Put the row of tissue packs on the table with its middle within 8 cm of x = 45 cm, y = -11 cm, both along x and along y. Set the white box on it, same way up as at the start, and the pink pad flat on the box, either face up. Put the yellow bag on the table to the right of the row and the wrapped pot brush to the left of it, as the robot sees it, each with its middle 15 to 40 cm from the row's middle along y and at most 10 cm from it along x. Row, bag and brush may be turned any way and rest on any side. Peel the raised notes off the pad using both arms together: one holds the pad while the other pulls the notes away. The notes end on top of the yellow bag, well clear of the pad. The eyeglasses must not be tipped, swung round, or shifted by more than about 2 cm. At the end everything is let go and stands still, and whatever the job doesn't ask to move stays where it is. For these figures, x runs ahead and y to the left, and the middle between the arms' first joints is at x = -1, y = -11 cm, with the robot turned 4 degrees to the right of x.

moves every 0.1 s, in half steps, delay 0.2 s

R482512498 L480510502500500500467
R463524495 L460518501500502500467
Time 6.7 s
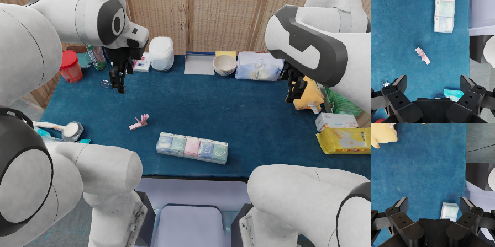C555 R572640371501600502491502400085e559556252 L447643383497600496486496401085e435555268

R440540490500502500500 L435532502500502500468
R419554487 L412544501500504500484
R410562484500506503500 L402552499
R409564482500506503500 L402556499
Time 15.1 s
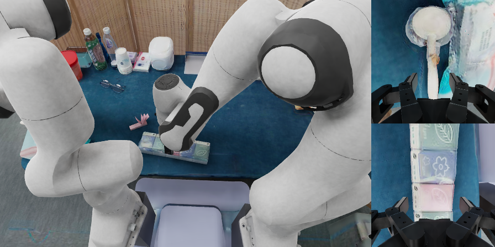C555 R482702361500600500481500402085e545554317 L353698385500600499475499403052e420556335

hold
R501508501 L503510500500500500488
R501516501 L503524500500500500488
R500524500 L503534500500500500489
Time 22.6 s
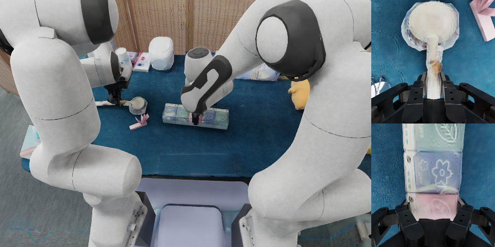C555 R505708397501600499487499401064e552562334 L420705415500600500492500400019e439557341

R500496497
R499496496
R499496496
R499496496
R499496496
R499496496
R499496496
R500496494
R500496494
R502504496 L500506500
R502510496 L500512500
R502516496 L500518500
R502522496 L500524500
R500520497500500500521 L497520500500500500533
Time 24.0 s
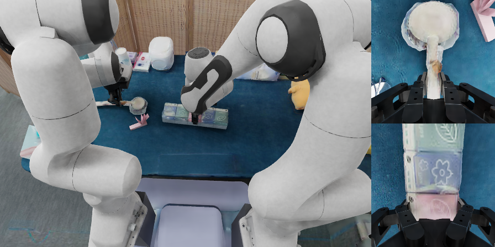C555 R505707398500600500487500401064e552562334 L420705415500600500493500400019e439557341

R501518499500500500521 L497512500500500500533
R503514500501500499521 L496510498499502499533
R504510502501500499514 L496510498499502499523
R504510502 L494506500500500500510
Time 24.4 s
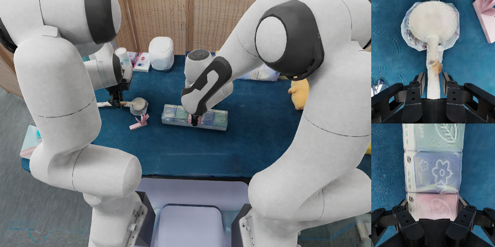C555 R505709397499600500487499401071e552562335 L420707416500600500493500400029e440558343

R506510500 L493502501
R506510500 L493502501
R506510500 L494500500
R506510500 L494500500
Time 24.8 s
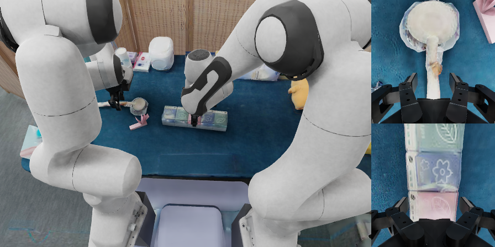C555 R504709397499600500487500401085e552562335 L421708415500600500492500400052e440558344

R506510500 L494500500
R504508499 L494500500
R501506499 L493500498
R503482495 L493480498
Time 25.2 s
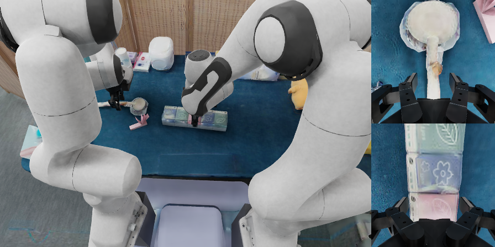C555 R505709397500600500487500401085e552562335 L421708416500600500492500400052e440558344

R505456490 L494458500
R513428488 L499432496499498499500
R522402486 L502408487
R549402480499498499465 L513406464499488490493
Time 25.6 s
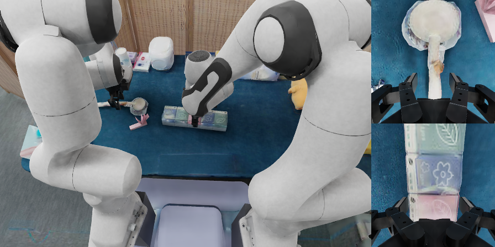C555 R505709397500600501487501401085e552562334 L420707416500600501492501400052e440558343

R576412477497496497465 L527414443499478484493
R595438474497494497468 L539440417501468477493
R604460472496494498483 L550464397503462473500
R605476471494494500500 L556478386503458470500
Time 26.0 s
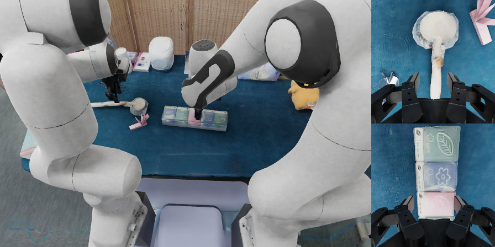C555 R510698398499600502486502401059e554557326 L421696416504600502498502400045e437554334

R602482470494496500500 L558484384503456470500
R601482472497496500500 L556484391504458472500
R601480472 L557484398506460471500
R602478470499494501500 L552490411507464475500
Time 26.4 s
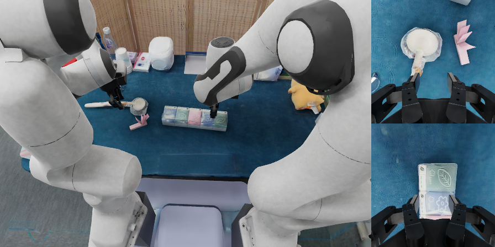C555 R522696396500600501487501401050e556554320 L427694406515599504516502401045e435550324

R604478472 L548498422507470478500
R604478472 L538510437507480483500
R602480473 L531518451504488486500
R601480475 L523522463503494492500
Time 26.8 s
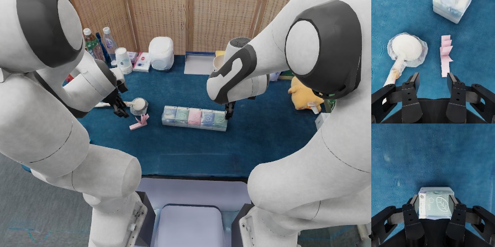C555 R537696394501600499488500401050e559552315 L432694395526596511536501407045e433548314

R599482473501496501500 L519524473500498494500
R599482473 L511526479
R599482473501494501500 L507528481
R596482473501494501500 L504530483
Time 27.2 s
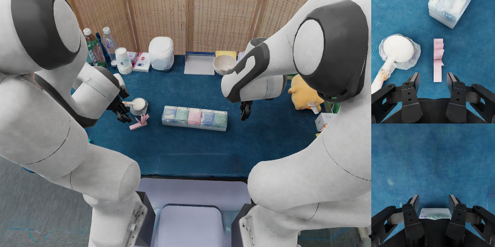C555 R553695392501600499489499401050e561550311 L436697390531594515542501409045e433548314

R596482473503494503500 L502530487499500501500
R595482474 L503528492
R595482474 L502528496
R595482474 L501522499
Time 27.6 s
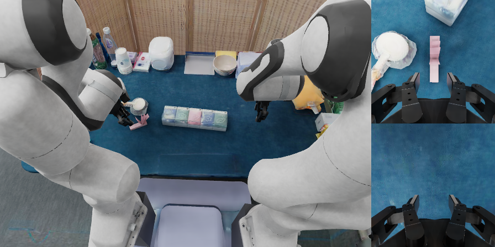C555 R568694390501600499490500400050e563550309 L436700388531594515543500410045e434549317

R594482473500496503500 L501516499
R592482474 L501510499
R592482474500494503500 L501506499
R593482476500494503500 L503504497
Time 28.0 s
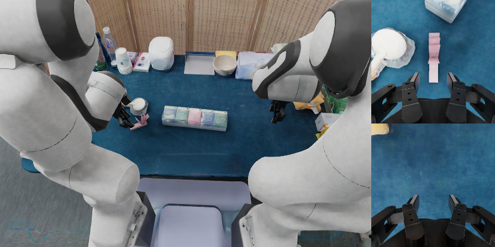C555 R583694388501600500491500400050e566550307 L436703388531594515543500410045e436549321

R593480478500494503500 L503502497
R595480480500494503500 L503502497
R594482483500494503500 L503502497
R594484483498494504500 L503502497
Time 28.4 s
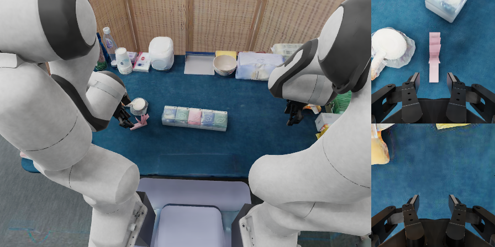C555 R597693385501600500491500400050e568550307 L436703388530594515543500410045e436550321

R594486483497492503500 L503502497
R594490483496492504500 L503502497
R594494486496492504500 L503502497
R596498484496494504500 L503502497
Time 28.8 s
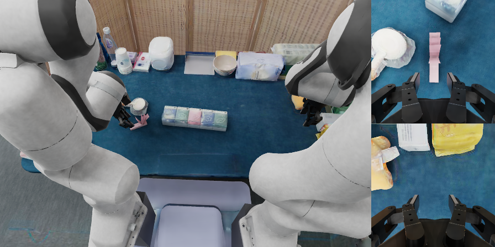C555 R611691382502600502492502400050e571550306 L436703388531594515543500410045e436550321

R597500486494494505500 L502502496
R597500486494494505500 L500502497
R598500487495492507500
R597500488497492505500
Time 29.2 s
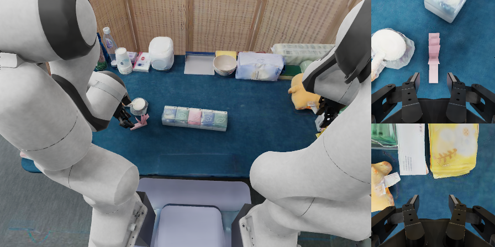C555 R625690380503600502493502400050e575550307 L437703388531594515542500409045e436550321

R595500490497492505500
R594500491497494508500
R594500491497494508500
R592498492498494510500
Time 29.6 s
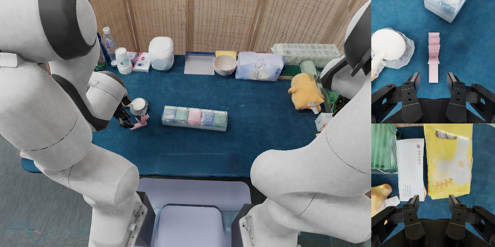C555 R640689377504600501495501400050e579552310 L436703388531594515542500409045e436550322

R594498494500494508500
R592498495500494508500
R592500495500494508500
R591500497501496510500
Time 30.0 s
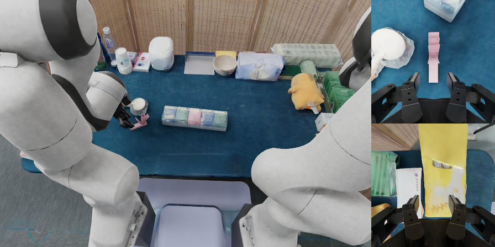C555 R655689375504600500496500400050e585554313 L436703388530594514542500409045e436550322

R591500497501496510500
R592498495501494510500
R594498497502494509500
R595498498504494510500
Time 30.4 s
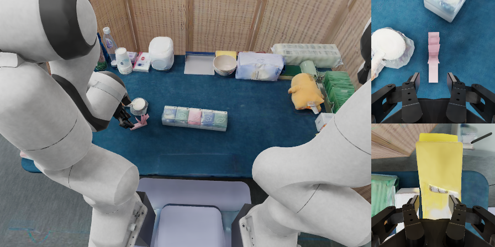C555 R669688372504600499496499400050e590557316 L436703388530594514542500409045e436550322

R595498498504494510500
R592498498504494510500
R594502500504494510500
R588508502504494510500
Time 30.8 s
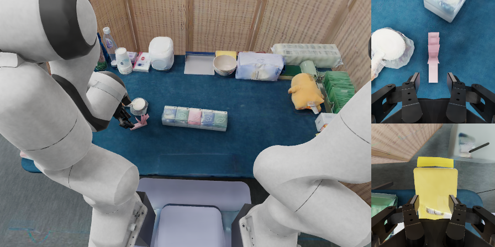C555 R683688370504600498498498400050e597561318 L437703388531594514542500409045e436550322

R572510505504494510500
R555518507504496510500
R539524511505496509500
R526526511506496510500
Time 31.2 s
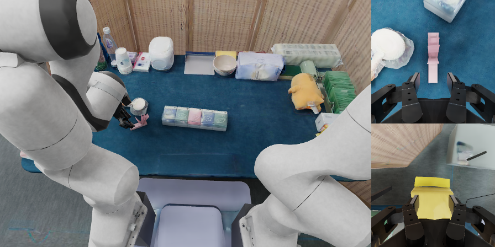C555 R696689368504600497498497400050e603566321 L437703388531594514542500409045e436550322

R518526511506496510500
R512522511508496509500
R508520512508496509500
R504510513508496509500
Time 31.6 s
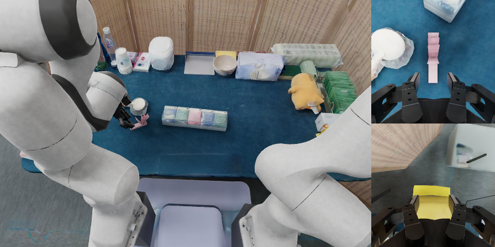C555 R701693368503600497498497400050e607570323 L437703388531594514542500409045e436550322

R504510513508496506500
R502510514508496506500
R502508514508496506500
R503512516508496506500
